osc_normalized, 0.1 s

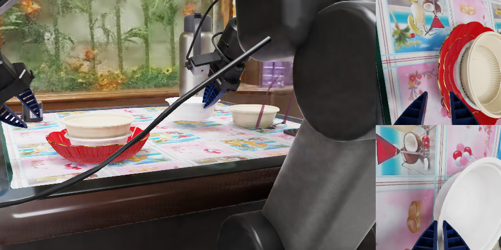R 512 -116 75, 54 18 -82, 83 6 56, 6. L 346 342 89, 43 -56 -71, -16 -82 55, 25. Camera -490 409 222, 89 -42 -18, -42 -91 0

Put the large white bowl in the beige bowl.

[-0.076, 0.089, 0.099, -0.008, -0.006, 0.090, 1.00, 0.000, 0.000, 0.000, 0.000, 0.000, 0.000, 0.50]
